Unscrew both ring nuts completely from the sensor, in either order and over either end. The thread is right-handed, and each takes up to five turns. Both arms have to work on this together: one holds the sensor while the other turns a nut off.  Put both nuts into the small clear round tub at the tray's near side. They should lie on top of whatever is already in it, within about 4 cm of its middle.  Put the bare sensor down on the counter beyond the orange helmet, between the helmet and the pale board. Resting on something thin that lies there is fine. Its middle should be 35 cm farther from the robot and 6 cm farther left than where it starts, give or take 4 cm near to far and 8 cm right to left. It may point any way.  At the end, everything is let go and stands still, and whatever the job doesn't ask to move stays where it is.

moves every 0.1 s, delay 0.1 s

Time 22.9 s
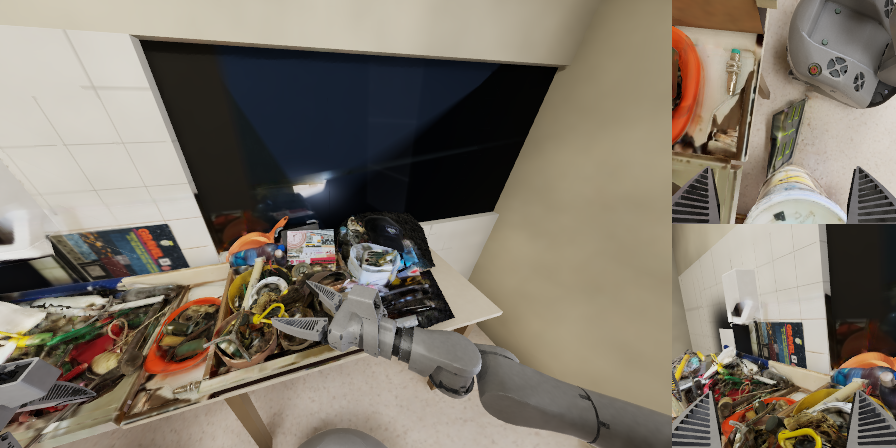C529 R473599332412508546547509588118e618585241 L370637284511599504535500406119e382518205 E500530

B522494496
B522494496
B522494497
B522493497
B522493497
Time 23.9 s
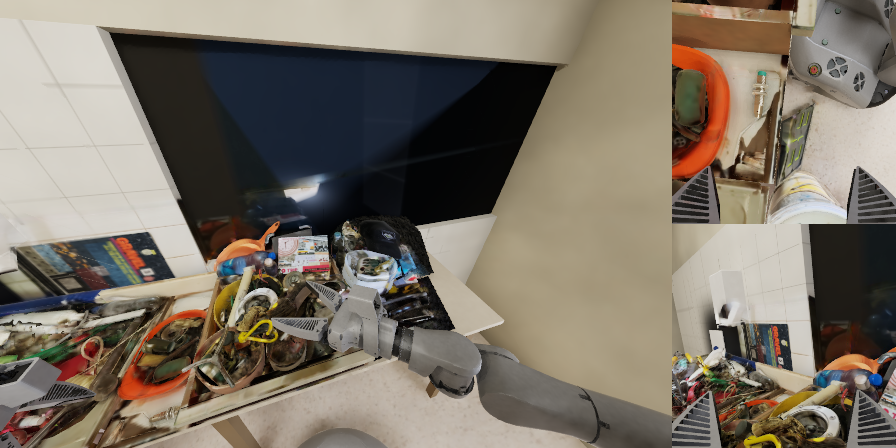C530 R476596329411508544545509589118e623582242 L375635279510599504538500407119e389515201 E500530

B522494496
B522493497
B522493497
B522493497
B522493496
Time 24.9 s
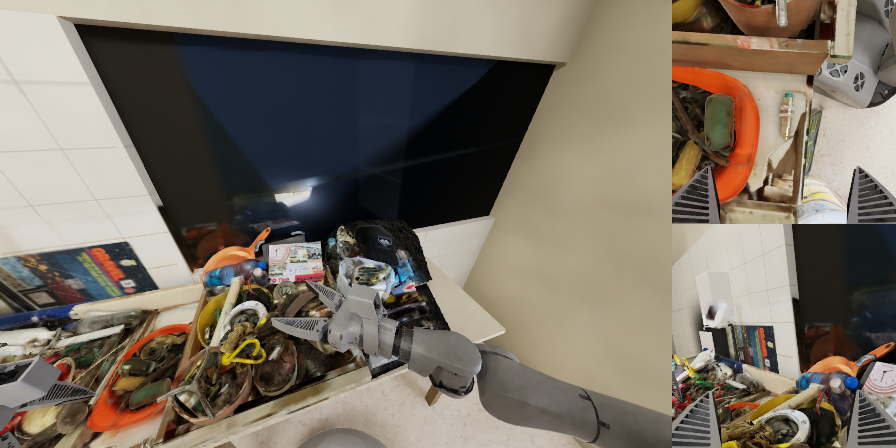C531 R470602329410508544544509589118e617587242 L369640278510599504538500407119e383520200 E500530

B522493497
B522493497
B522494496
B522494496
B522494496
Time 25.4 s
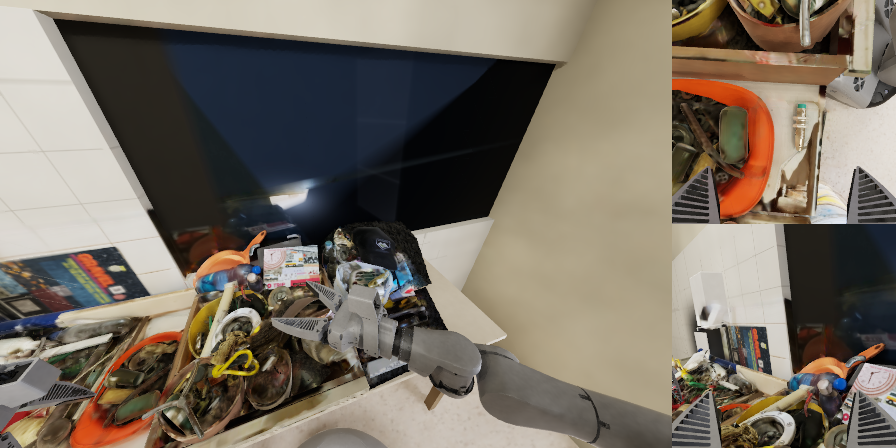C531 R471598333411508545545509589118e617584245 L369636283510599504537500407119e383517205 E500530

B522494496
B517495498
B512496499
B507497499
hold
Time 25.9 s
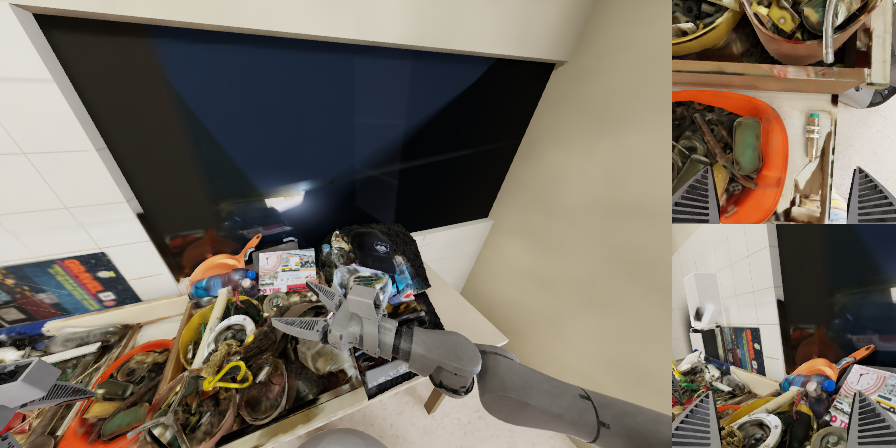C531 R471599333411508544545509589118e618585245 L369637283510599504537500407119e383518204 E500530

hold
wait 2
L498513494500502500500e500502500
L496543477501505499500e499506500
L500563459501508498500e499509499
L504551460501507497500e500507498
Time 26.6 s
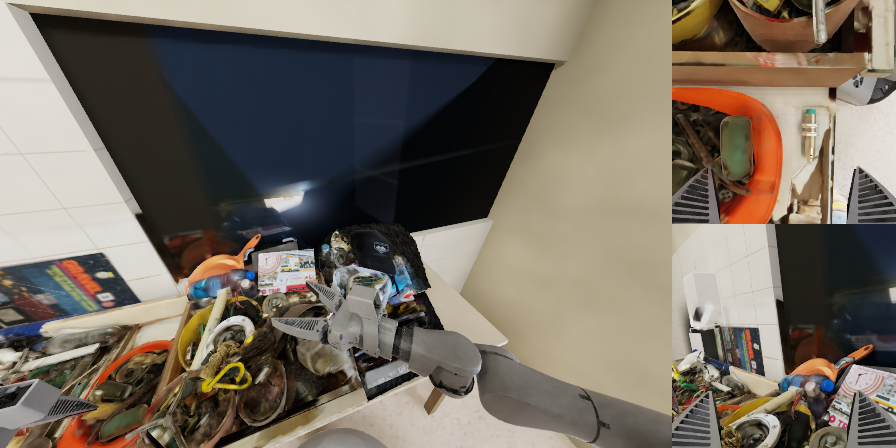C531 R471599332411508544545509589118e618585245 L369649277512599504533500406119e383519204 E500530

L503522480500503498500e500503499
L499504495
hold
hold
hold
R500500500500500500460 L500506500500499500460
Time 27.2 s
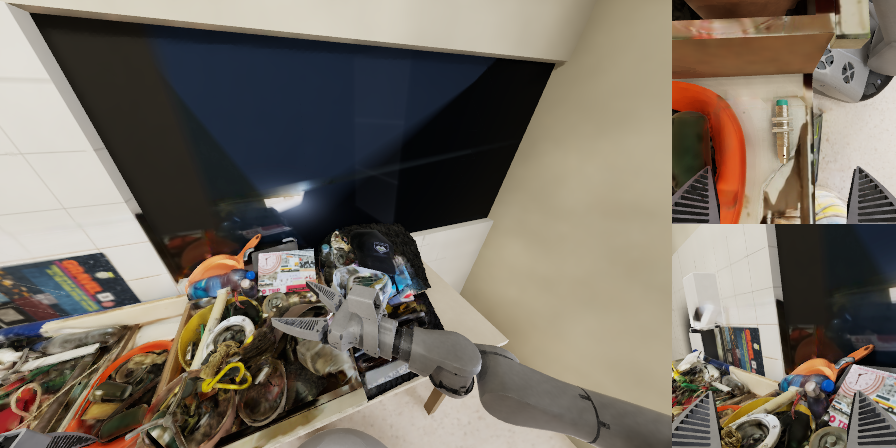C531 R471599332411508544545509589118e618585245 L370658269514599504529499404119e383521204 E500530

R500500500500500500460 L501511499500498500460
R500500500500500500460 L502514499500497500460
R500500500500500500474 L502514501500497500470
R500500500500500500482 L501509501500498501478
L501509501501499501495
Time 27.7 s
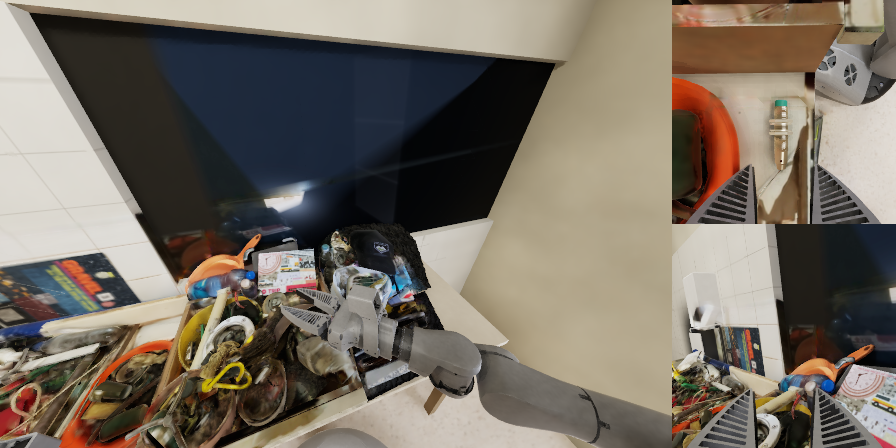C531 R471599332411508544545509589047e618585245 L371663269514599504532499405043e382523205 E500530

L503513500e497501507
L502509500e497500507
L502509499
L503513500
L502509501
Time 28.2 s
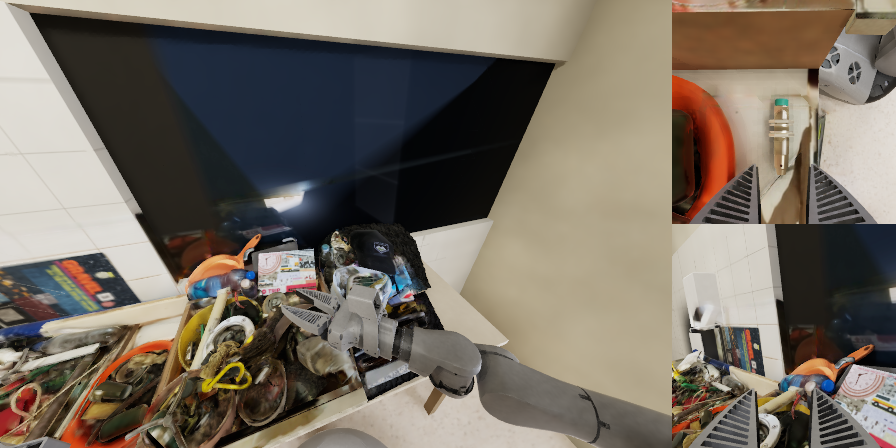C531 R471599332411508544545509589047e618585245 L372669268514599505532500405043e381524207 E500530

L501508502
L501511501
L501512501
L500510502
L500508501
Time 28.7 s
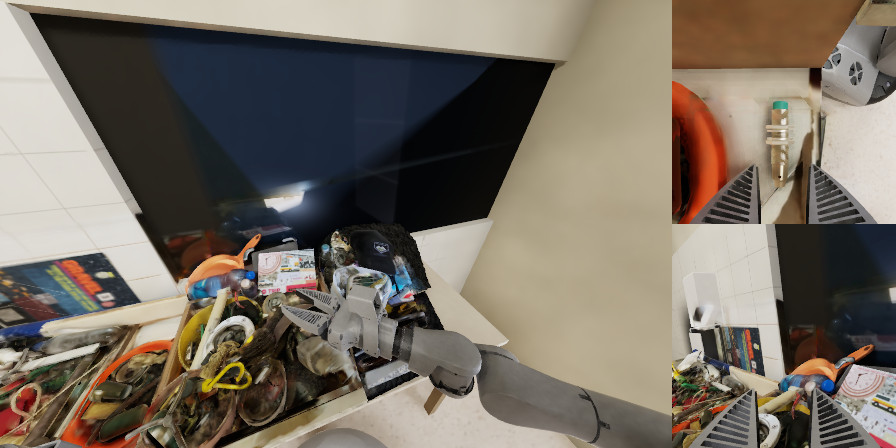C531 R471599332411508544545509589047e618585245 L373673269514599505532500405043e380526210 E500530

L500506501
L499504501
L499502500
L499501500500499500460
L500501500500499500460
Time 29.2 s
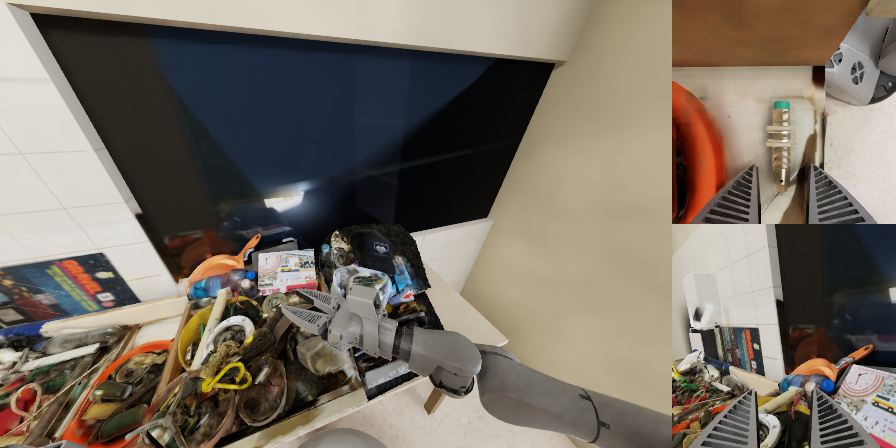C531 R471599332411508544545509589047e618585245 L373675269514599505532500405026e380527211 E500530

L500501500500499500475
L500501500500500500488
L500501500500500500488
L501501499500500500488
L500498499
L500496499
L499491499
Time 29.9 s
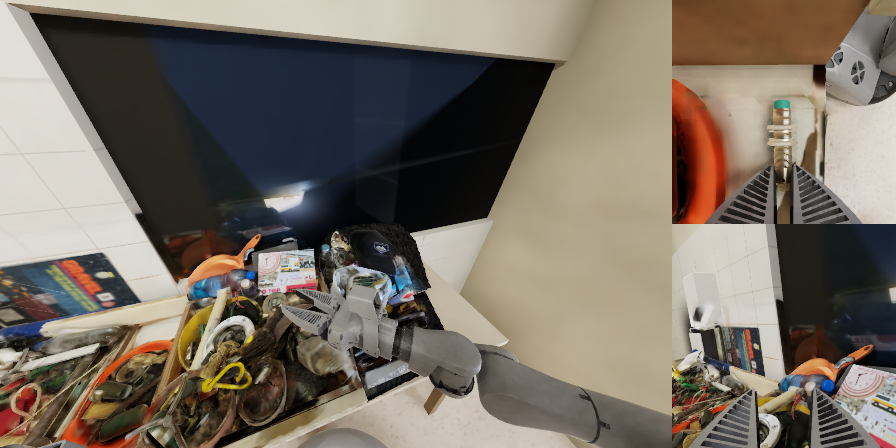C531 R471599332411508544545509589047e618585245 L372674269513599505533500406013e380527210 E500530

L500488498
L501490498
L501491498
L501490499
L501490499
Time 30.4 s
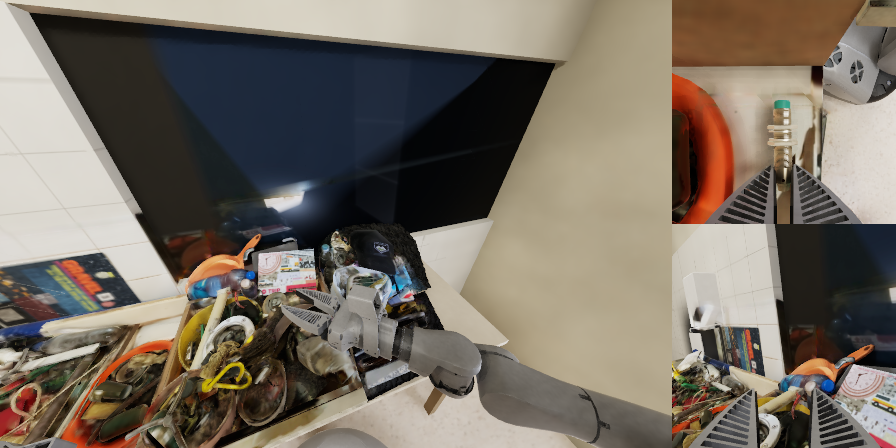C531 R471599332411508544545509589047e618585245 L371669269513599505533501405013e381525208 E500530

L502492498
L502493499
L502493499
L502493499
L502494499
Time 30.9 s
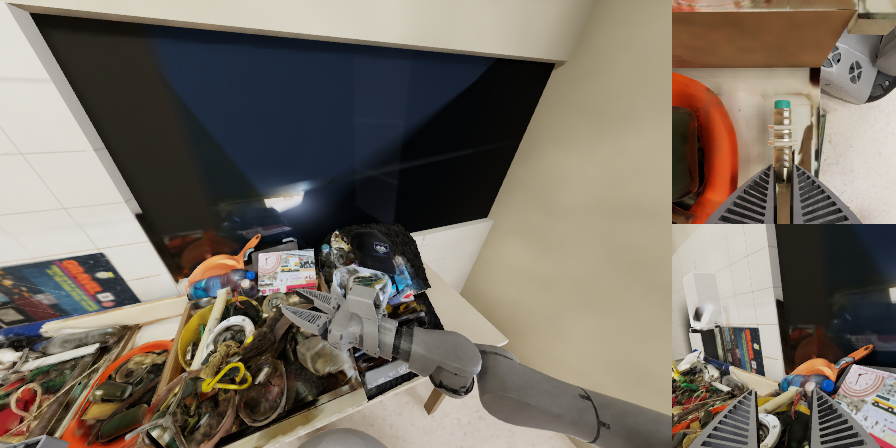C531 R471599332411508544545509589047e618585245 L371666269513599505533500406013e382523207 E500530

L503494500
L503495500
L502496499
L502496499
L502496500
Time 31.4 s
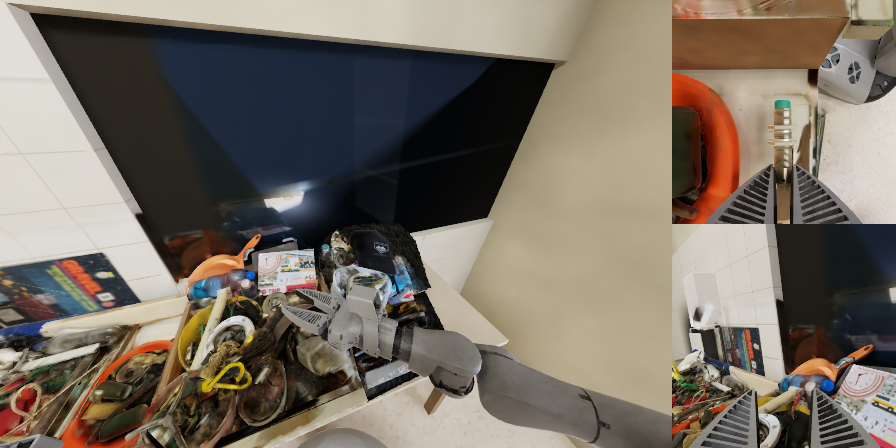C531 R471599332411508544545509589047e618585245 L370664269513599505533500406013e382522206 E500530

L502496500
L502496500
L503496500
L503497500
L502497500
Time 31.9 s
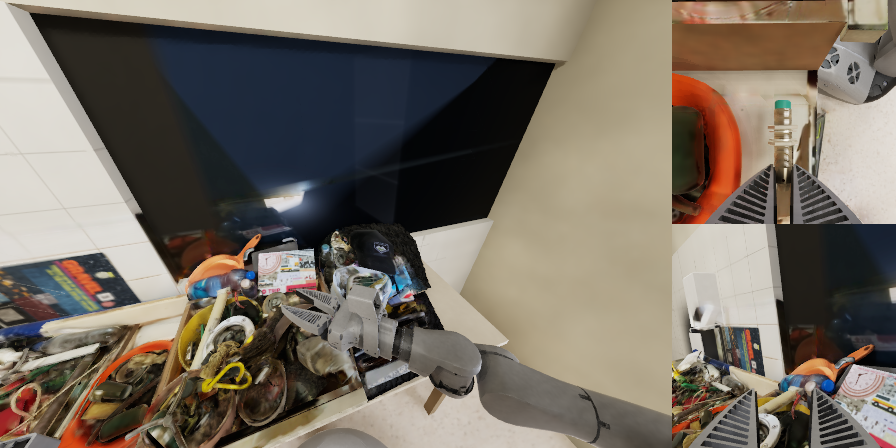C531 R471599332411508544545509589047e618585245 L370662269513599505533500406013e382521205 E500530

L502497500
L502497500
L503497500
L503496500e499494503
L502496500e499494503
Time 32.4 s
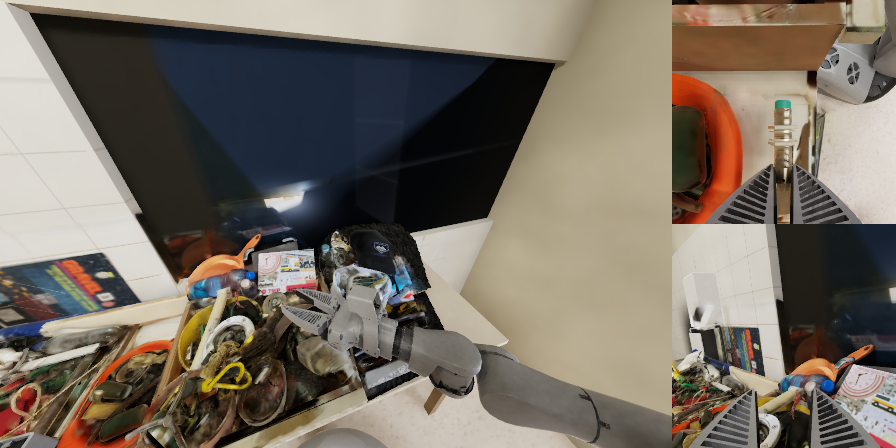C531 R471599332411508544545509589047e618585245 L370661269513599505533500406013e382521205 E500530

L502497499
L503498500
L503499500
L503499500
L502499500
L502499500
hold
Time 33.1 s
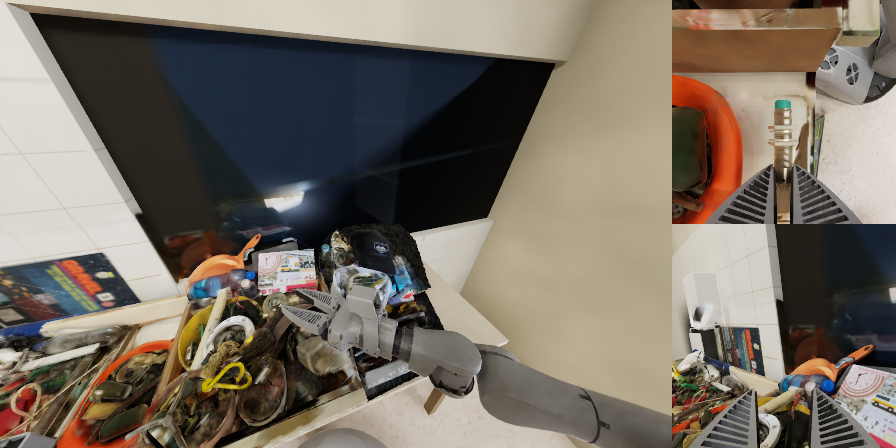C531 R471599332411508544545509589047e618585245 L370660268513599505533500405013e383519204 E500530

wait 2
L497498509504500501490e502502496
L489491531514501503490e508508482
L481478557528502506490e517519464
L482462574540501507490e528533450
L491445580547501507490e538547446
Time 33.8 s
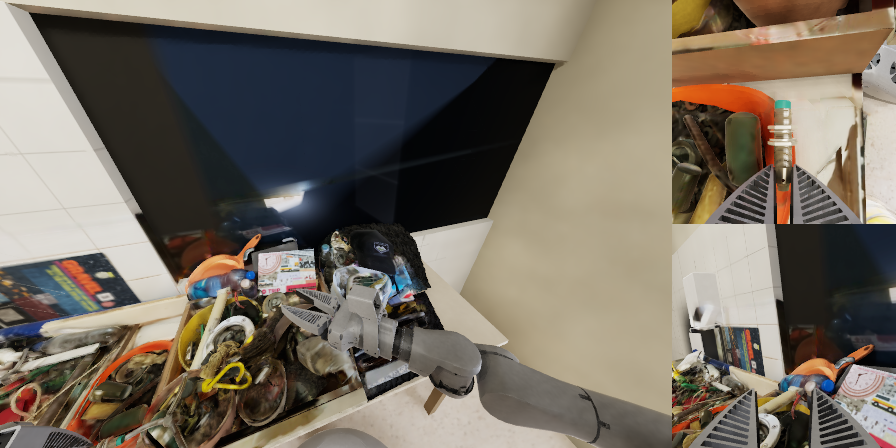C531 R471599332411508544545509589047e618585245 L365654284508595531530527408013e388525196 E500530

L504432575549501505490e546559451
L519425564548501503490e549565462
L528429549543500501490e548563475
L530441534534500500490e541554486
L521461519521500499490e527536495
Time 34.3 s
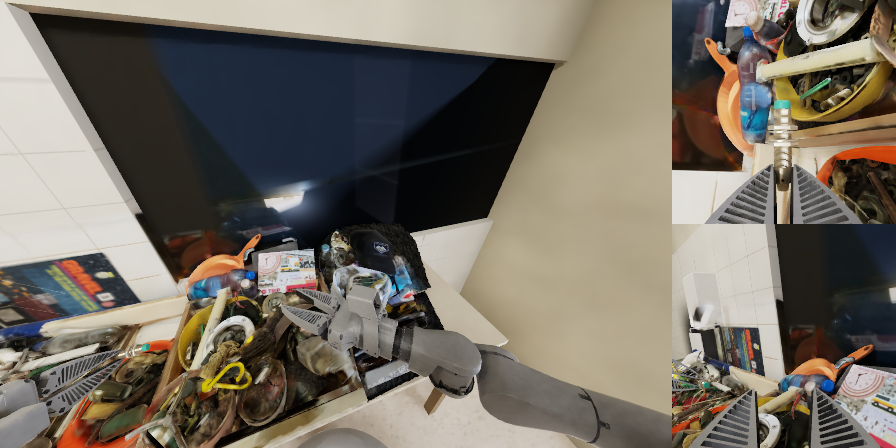C531 R471599332411508544545509589047e618585245 L372622314503547588523585454013e407549177 E500530

L509483508509500499490e512517499
L502496503
hold
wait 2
L521499515503505501490e495506505
L576494546508517503490e484515518
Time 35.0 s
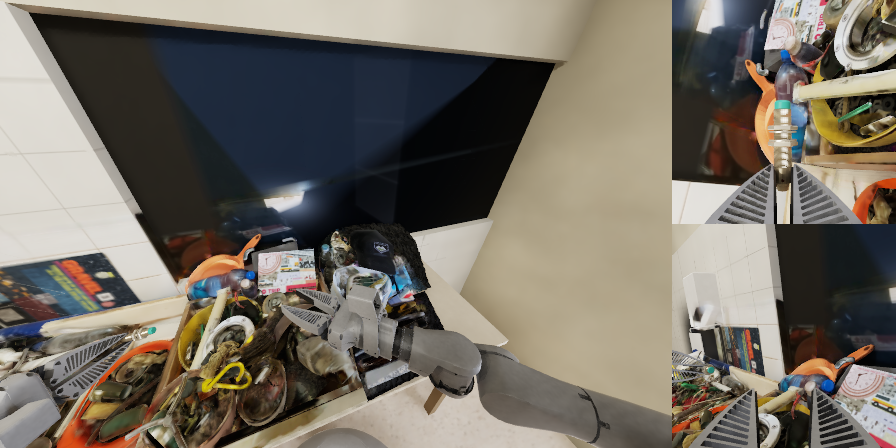C531 R471599332411508544545509589047e618585245 L377615318505535594524591465013e413558177 E500530

L641480569515532505490e473524532
L600479547512523503490e480517524
L611469533514524503490e480516527
L636466522516529504490e479517532
L616464511515525503490e482514529
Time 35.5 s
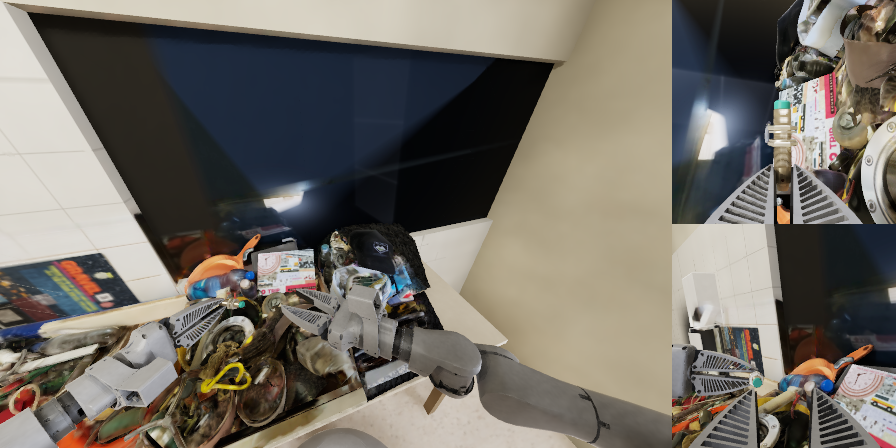C531 R471599332411508544545509589047e618585245 L440606340548514587504598481013e404566188 E500530

L549480503508511502490e491505514
L511494501502503501490
hold
hold
hold
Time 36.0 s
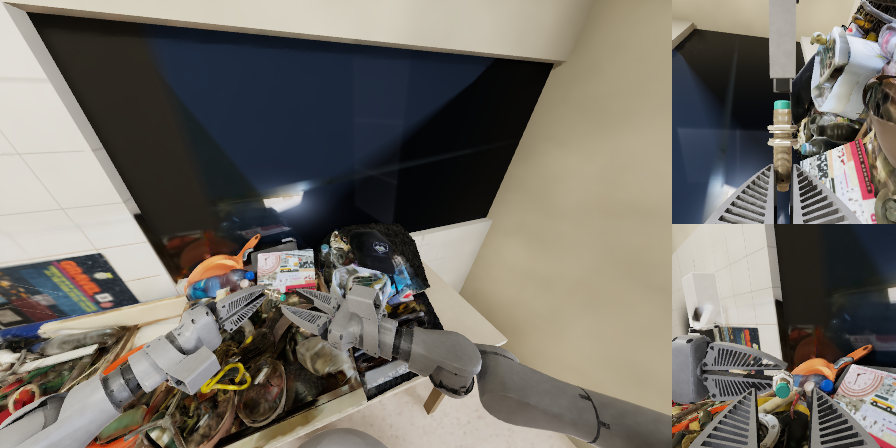C531 R471599332411508544545509589047e618585245 L453601341556510582501599488013e400569194 E500530

hold
L504499500
L509499498501501501490
L512500496
L512499496501502501490
L508499497
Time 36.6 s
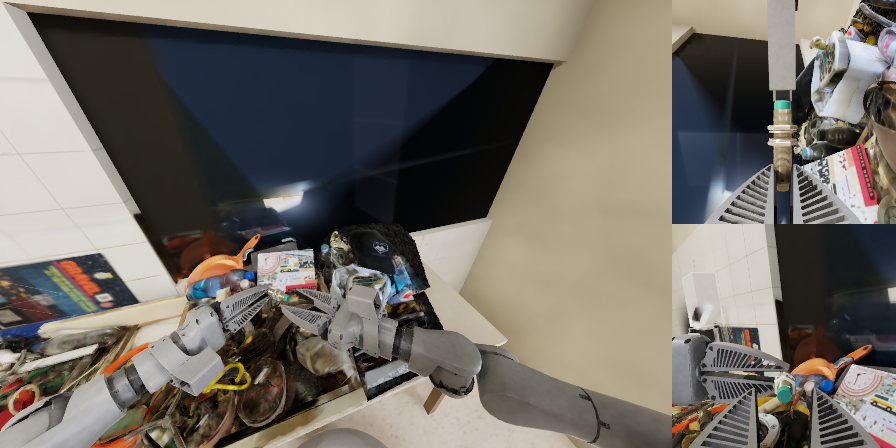C531 R471599332411508544545509589047e618585245 L456600340557510581499599489013e401569193 E500530

L507500497
L510500496
L508500497
L506501497
L506501497
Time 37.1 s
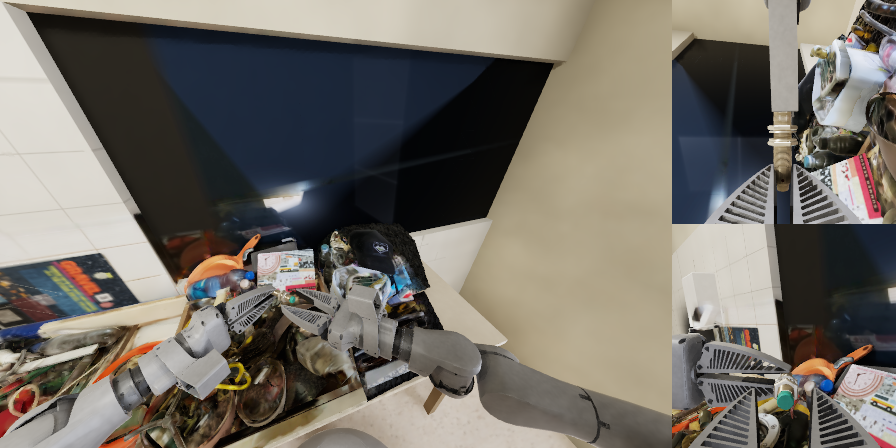C531 R471599332411508544545509589047e618585245 L460600338558509581499599489013e402569192 E500530

L507501496
L505501497
L504501498
L504502498
L505502498
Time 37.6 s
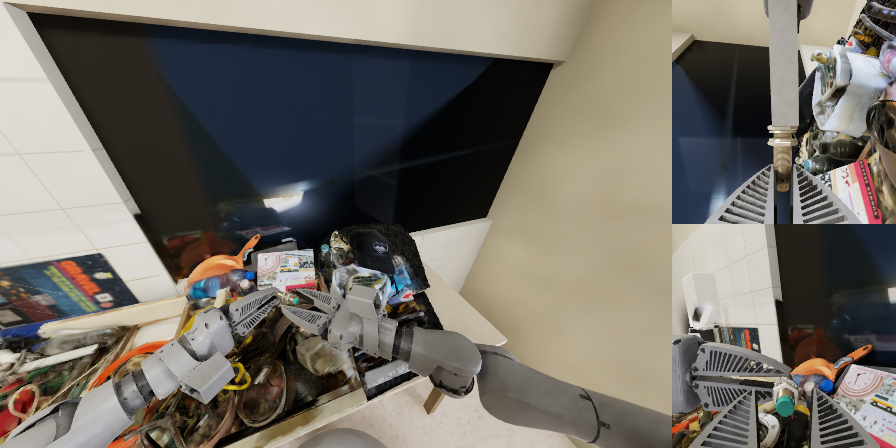C531 R471599332411508544545509589047e618585245 L462600337558509581499599489013e403569191 E500530

L505501498
L504501498
L503501498
L502501498
L503501499
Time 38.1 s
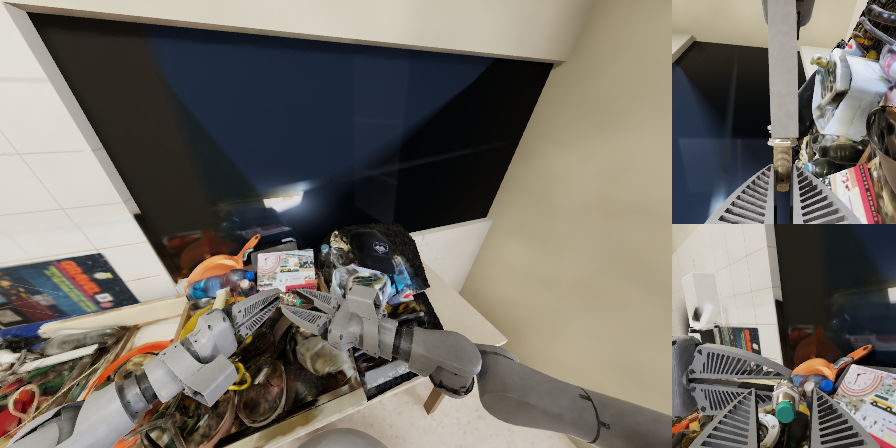C531 R471599332411508544545509589047e618585245 L464599336558509581499599489013e404569190 E500530

L503502499
L503501499
L502501498
L503501498
L503501499
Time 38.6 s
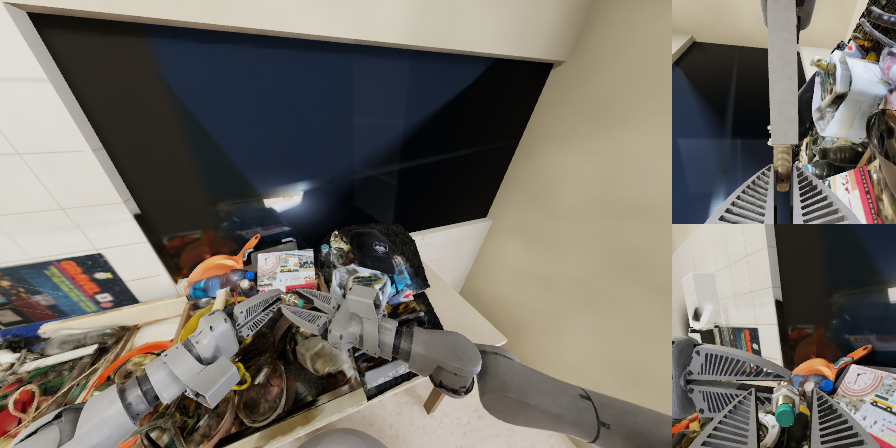C531 R471599332411508544545509589047e618585245 L465599336558509581499599489013e405569189 E500530

L503501499
L502501499
L502501499
hold
hold
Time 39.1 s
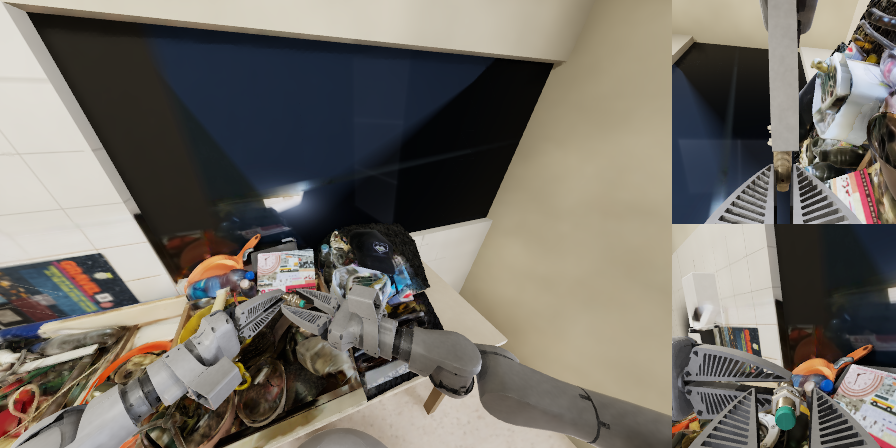C531 R471599332411508544545509589047e618585245 L466599335558509581499599489013e405569189 E500530

R500500500500500500473
R500500500500500500473
R500500500500500500487
hold
hold
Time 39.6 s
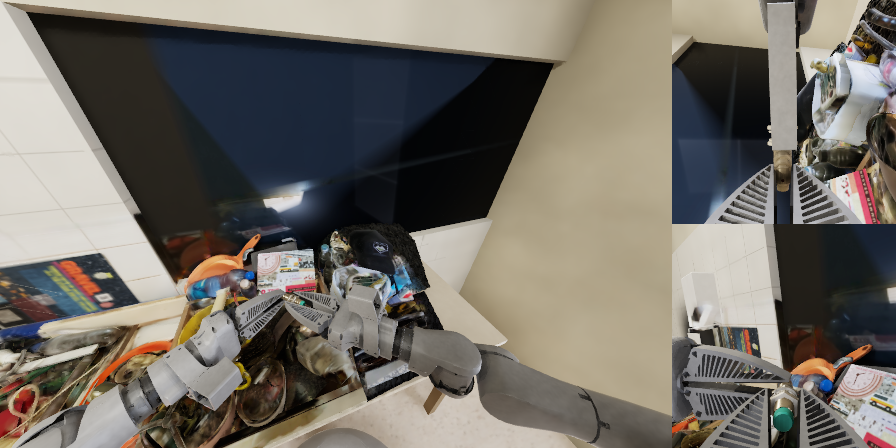C531 R471599333411508544545509589025e618585246 L466599335558509581499599489013e405569189 E500530

hold
R499500500522498490506
R500500499543496480500
R500499500552496476500
R500498500552495476500
R500498500552495475500
R500498500552495475500
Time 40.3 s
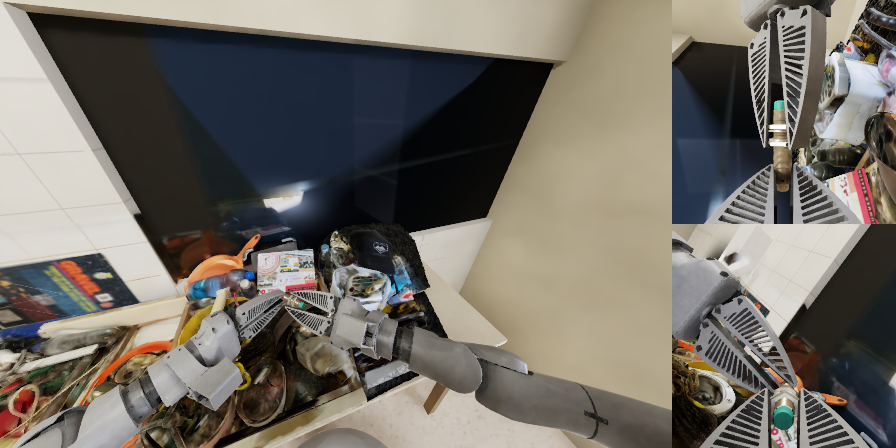C531 R471599332410506543524424560025e619583247 L466600335558510581499599489013e406569189 E500530

R500498500552496476500
R500498500552495476500
R501498499553495475500
R501498499554495475500
R500498500554495475500
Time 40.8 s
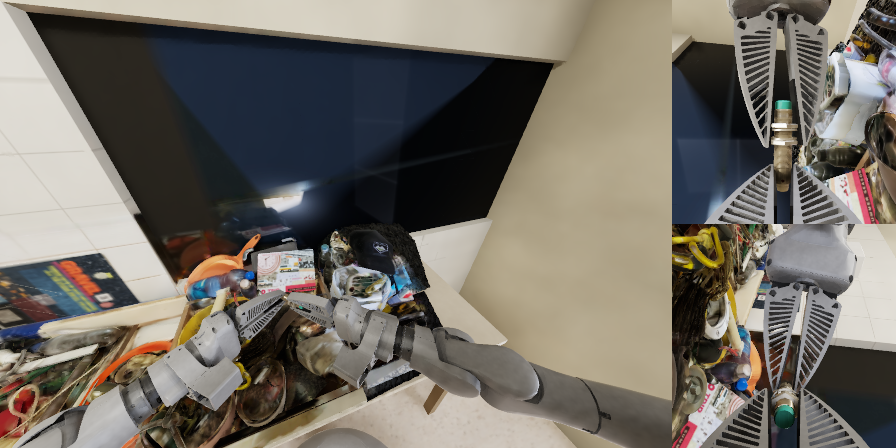C531 R471599332409506542481405474025e620581249 L466600335558510581499599489013e406569189 E500530

R500499500555495475500
R500499500555495474500
R500499499556495474500
R500499499557495473500
R500499499557495473500
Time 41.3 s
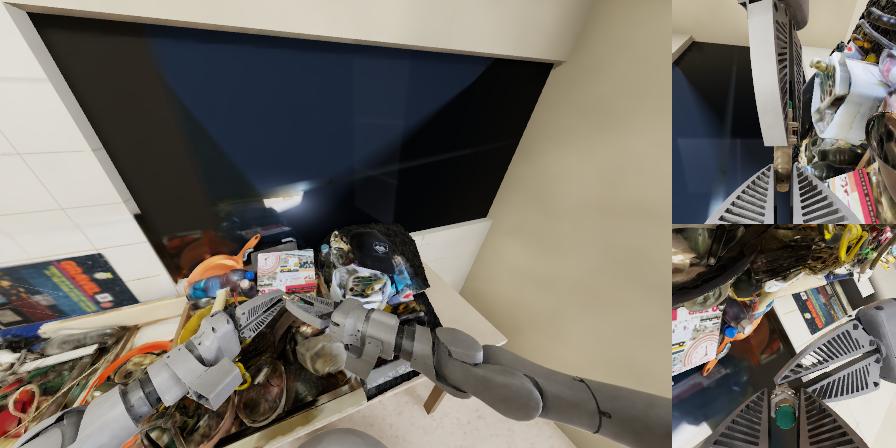C531 R471599331409508541459476412025e621580250 L466600335557510581499599489013e406569189 E500530

R500500500536497483524
R500500500515498493524
R500501500503499498515
hold
hold
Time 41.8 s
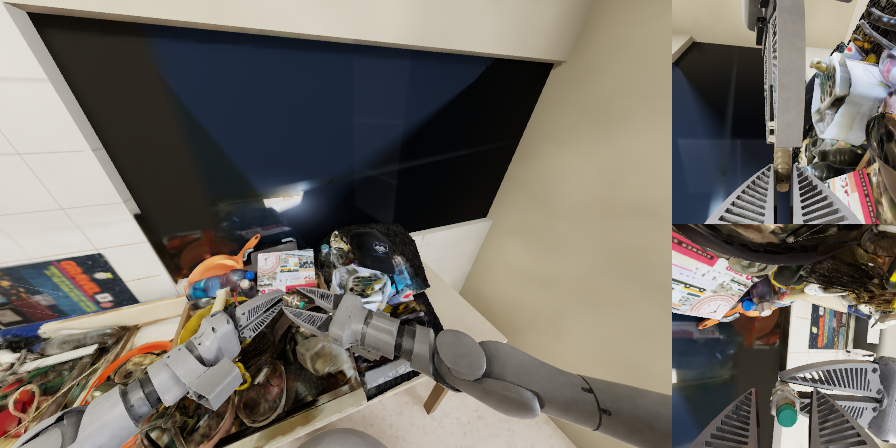C531 R471599331409508541460511409046e621580250 L466600335558510581499599489013e406569189 E500530

hold
hold
R500501499479502510500
R500500499459504520500
R500498499451504524500
R500498500451504524500
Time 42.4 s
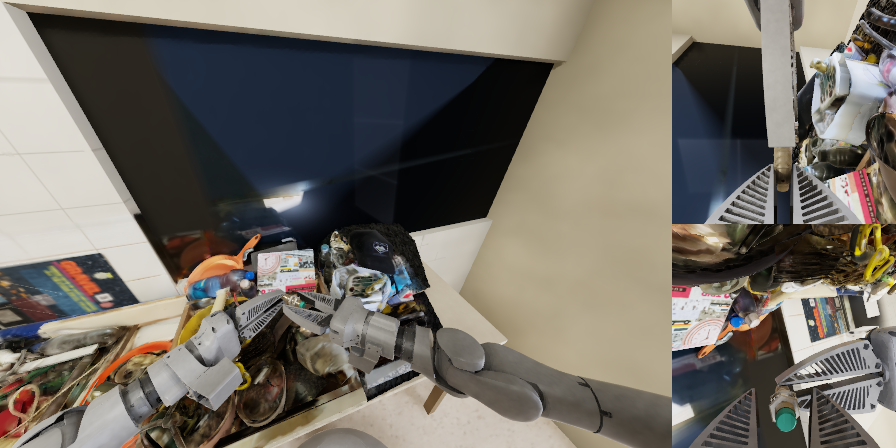C531 R471599331409508540460460417046e621580249 L466600335558510581499599489013e406569189 E500530

R500498501450505524500e496506493
R500498501450505524500e496507493
R498501495450504524500
R498501497451504524500
R499500499451504524500
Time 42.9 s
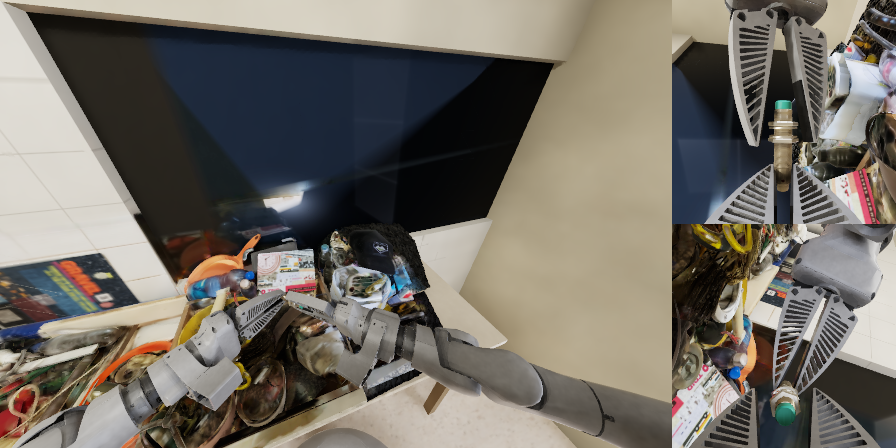C531 R471599332409506542488401489046e620582248 L466600335558510581499599489013e406569189 E500530

R500500500451504524500
R500500500450504524500
R499500499450504524500
R499501499450504523500
R499501499451504523500
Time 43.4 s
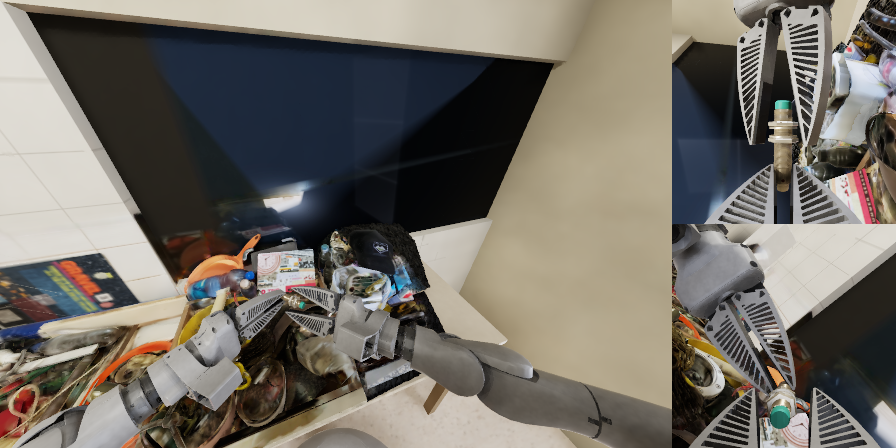C531 R472598332410506543529434569046e619584246 L466600335558510581499599489013e406569189 E500530

R499501499451504523500
R500503499450505523500
R500504498450504523500
R499503497450504523500
R499503498450504523500
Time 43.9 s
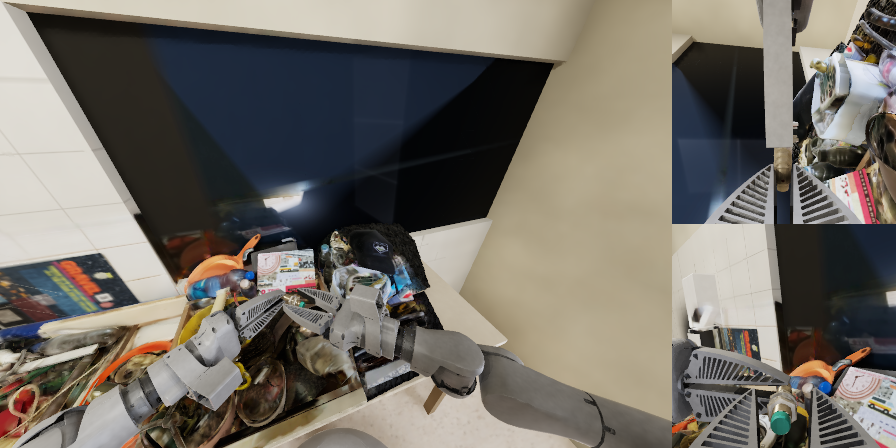C531 R472598333411507545545518587046e617586243 L466600335558510581499599489013e406569189 E500530

R499502497450504523500
R499502498450504524500
R499503498450504524500
R499503498450504523500
R499502498451503523500
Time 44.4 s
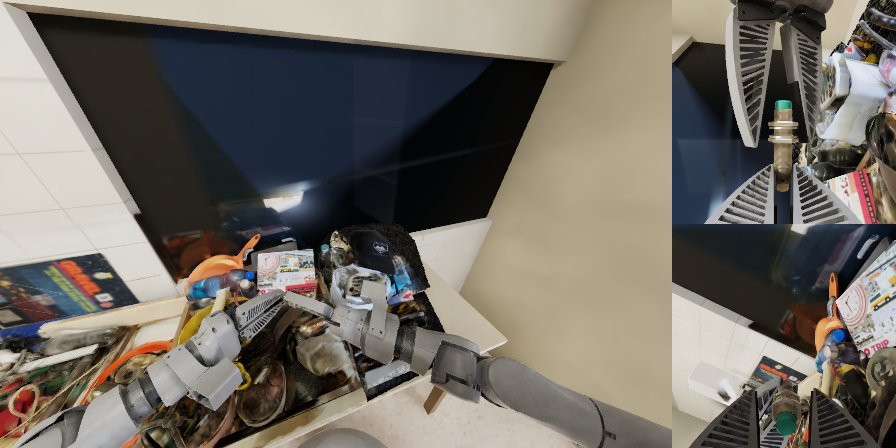C531 R472599332411509544520596521046e615588240 L466600335558510581499599489013e406569189 E500530

R499502498451503523500
R499502498450504523500
R499501498471503514500
R500500499492501504500
hold
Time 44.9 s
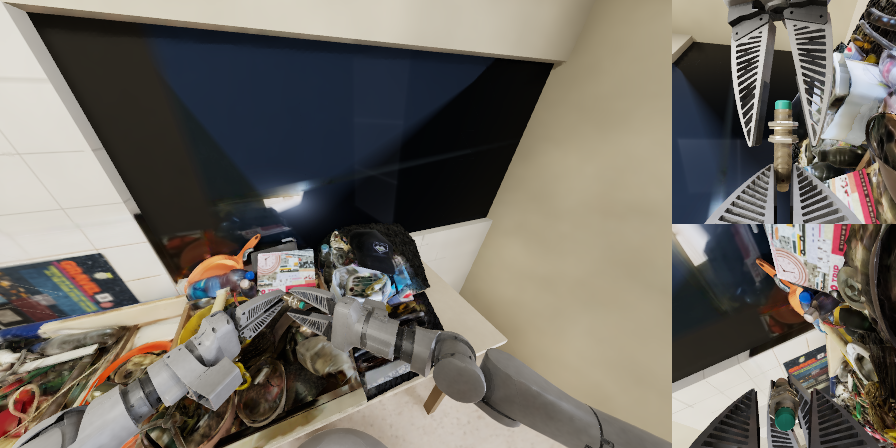C531 R471600331410510542492592462046e612590238 L466600335558510581499599489013e406569189 E500530

hold
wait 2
R500500499499500501473
R500500499499500501473
R500500500500500500488
R500500500500500500495
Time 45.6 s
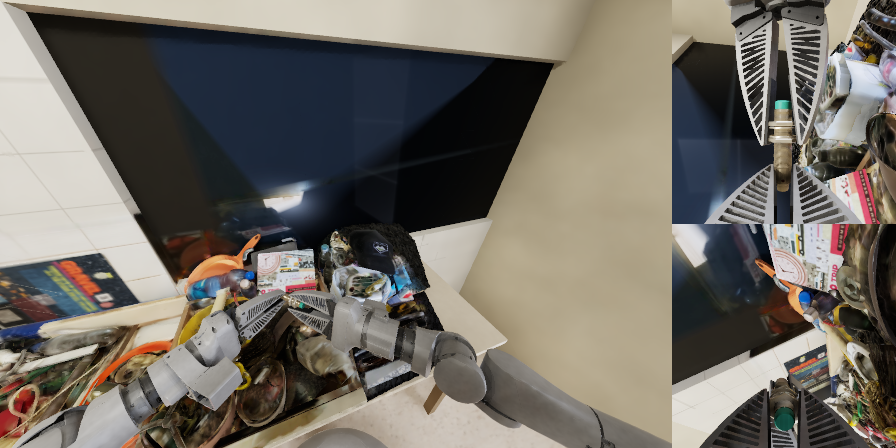C531 R471600331410510542492592461025e613590238 L466600335558509581499599489013e406569189 E500530

R500500500500500500495
R500500500500500500495
R500500500521498490505
R500500500542496480500
R500499500549496477500
R500499500549496477500
R500498500549495477500
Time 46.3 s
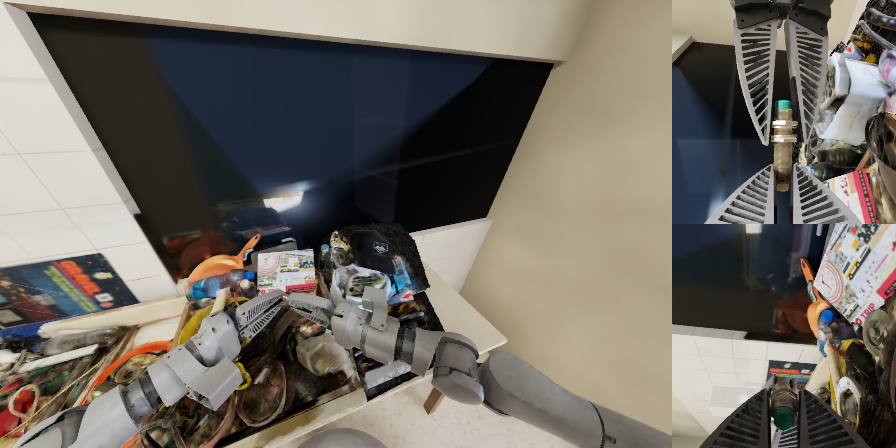C531 R472600332411510544522594525025e614588240 L466600335558510581499599489013e406569189 E500530

R500498500550495477500
R500498499550495477500
R500498499550496477500
R500497499550496477500
R500497499550495477500
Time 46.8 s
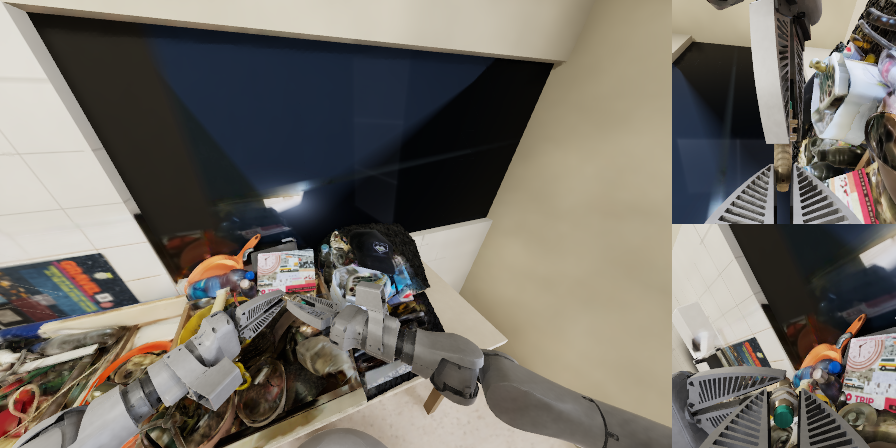C531 R472600332411508545545524586025e617586242 L466600335558510581499599489013e406569189 E500530

R500497499550495476500
R500498498550495477500
R499498498549495477500
R499498498549495477500
R499498498549495477500
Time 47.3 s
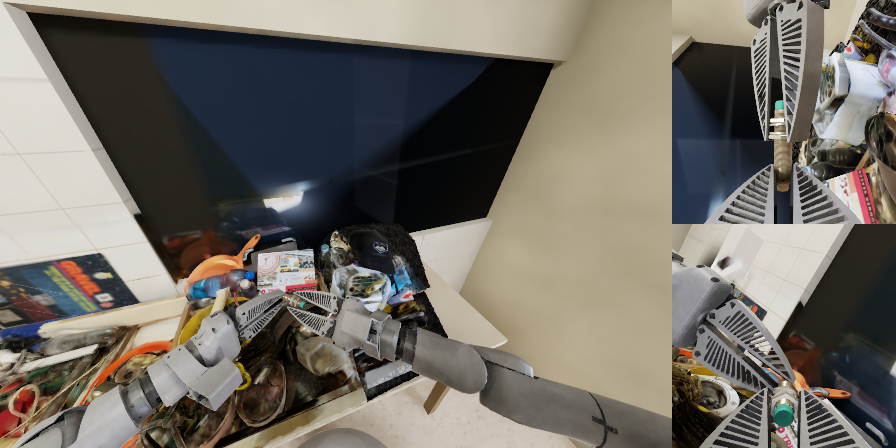C531 R472599332411506544528431567026e619584244 L466600335558510581499599489013e406569189 E500530

R500498498550495477500
R500498498550495477500
R499498499549495476500
R499499499549495476500
R500499498549495477500
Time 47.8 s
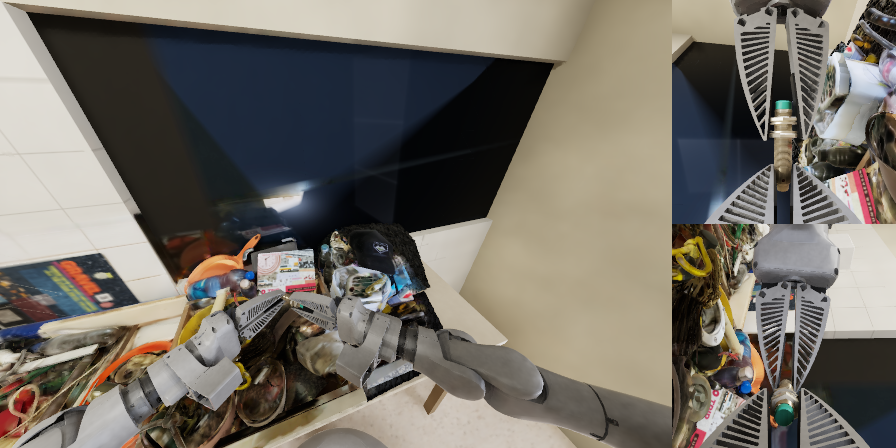C531 R472599331409506542486402484025e620582247 L466600335558510581499599489013e406569189 E500530

R500499498549496477500
R500499499549496477500
R499499499549495477500
R500499499549495477500
R500499498549495477500
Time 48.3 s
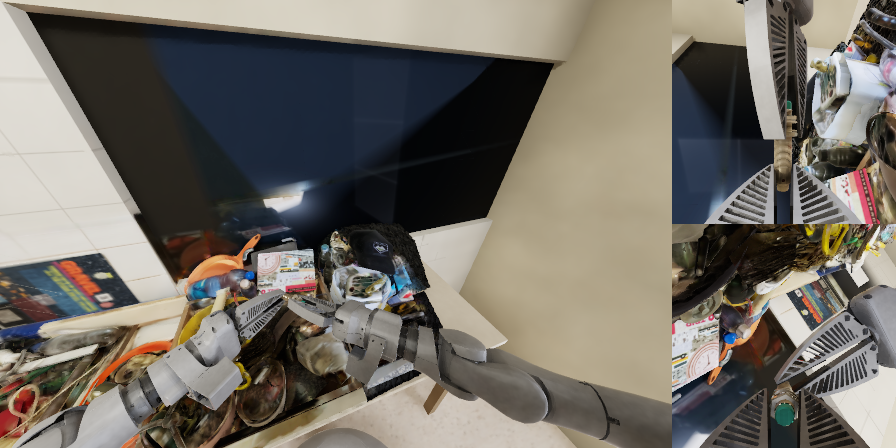C531 R473599331409507541460464416025e621581247 L466599335558509581499599489013e406569189 E500530

R500500498549496476500
R499500499529498486523
R499500499508499496523
R499500499501499500515
hold
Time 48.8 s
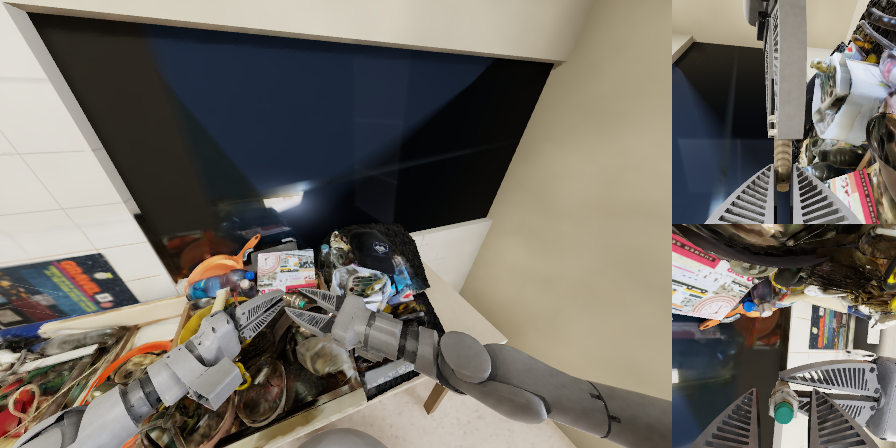C531 R473599331409508541460511409046e621580248 L466599335558509581499599489013e406569189 E500530

hold
hold
hold
R500501500479502510500
R500501500458504519500
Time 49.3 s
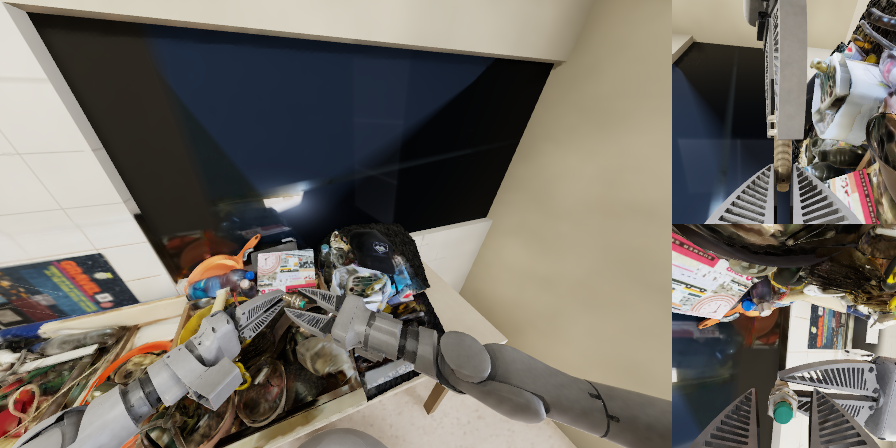C531 R472599331409508541459499409046e621580248 L466600335558509581499599489013e406569189 E500530

R500500499451504523500
R500500498451504524500e497505493
R500501499450504524500e496505493
R499504497450504523500
R500503498450504523500
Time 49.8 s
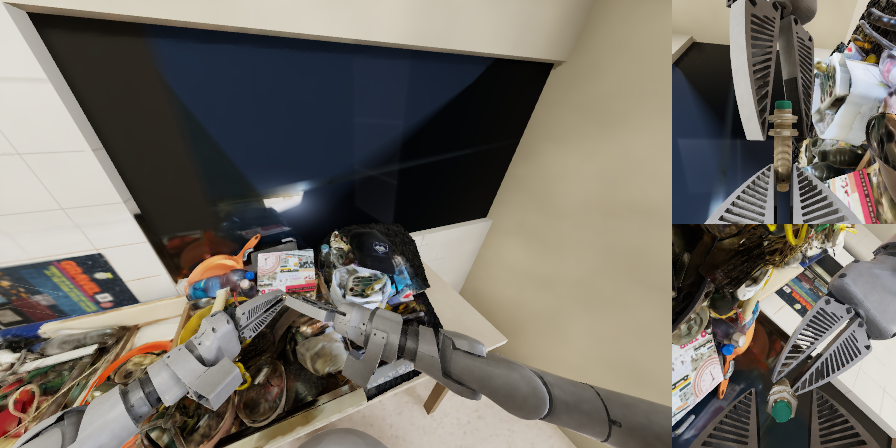C531 R473598331409506542473415454046e620582246 L466600335558510581499599489013e406569189 E500530

R500501498450504524500
R499500498450503524500
R499501499450503524500
R500501499451504523500
R500502498450504523500
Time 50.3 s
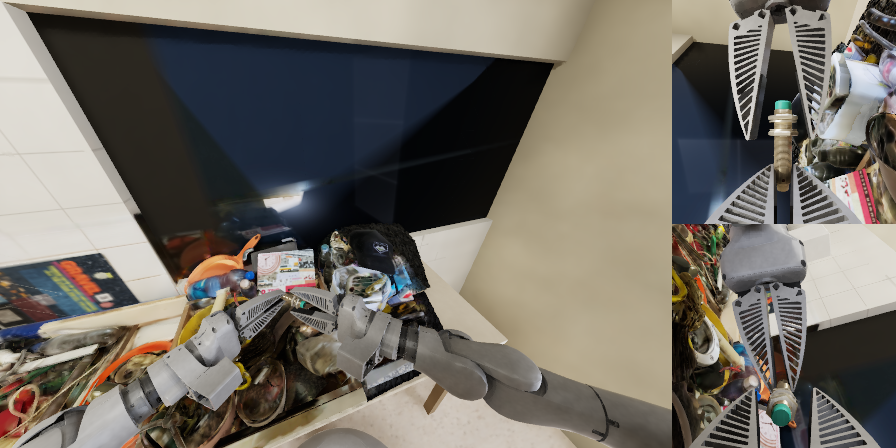C531 R473598332410506543514410541046e619583245 L466600335558510581499599489013e406569189 E500530

R499501497450504523500
R499501498451504524500
R500502498450504524500
R500502499450504523500
R500503498450504523500
